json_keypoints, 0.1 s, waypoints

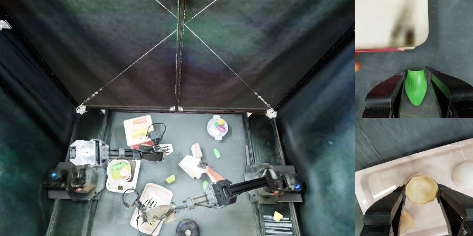R -134 142 20, 15 21 -97, 82 -57 1, 38. L 167 100 23, 42 9 -90, 28 -96 3, 27. Camera -168 14 1135, 44 -2 -90, 1 -100 2
{"right": {"points": [-151.7, 117.4, 136.1, -157.5, 158.7, 19.9, -109.5, 125.5, 20.4]}, "left": {"points": [117.4, 88.8, 131.6, 174.0, 77.1, 23.8, 160.9, 122.3, 22.3]}}

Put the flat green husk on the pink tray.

{"right": {"points": [-152.5, 117.6, 136.7, -166.5, 164.3, 20.3, -102.0, 120.0, 21.1]}, "left": {"points": [117.9, 89.2, 130.9, 173.7, 80.4, 23.1, 162.2, 120.2, 21.8]}}
